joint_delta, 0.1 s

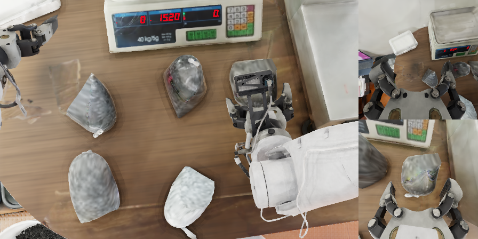R joints 19 -72 -64 -114 83 40 -61, 446 -172 55, 80 -6 -59, 3 -99 14, 119. L joints 55 -68 -82 -113 66 9 -80, 555 244 288, 81 -11 -58, -15 -99 -3, 120. Camera 231 19 875, 21 -3 -98, -12 -99 0

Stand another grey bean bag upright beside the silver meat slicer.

R491477485545490481530501
